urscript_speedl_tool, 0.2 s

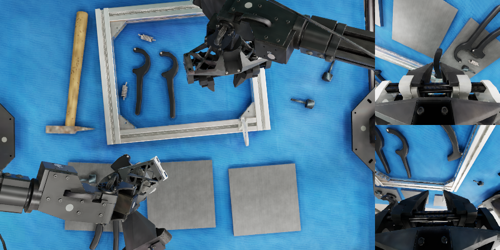R 77 719 104, 2 95 -32, 98 5 20, 40. L -99 751 -93, 11 99 5, -86 12 -49, 16. Camera 836, 1 100 3, 100 -1 0

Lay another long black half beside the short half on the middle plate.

speedl(in_tool([0.073, -0.063, -0.012, -0.04, -0.03, 0.13]), a=5) # right
rq_move(94) # right
speedl(in_tool([0.041, 0.021, 0.003, 0.04, -0.03, 0.30]), a=5) # left
rq_move(255) # left
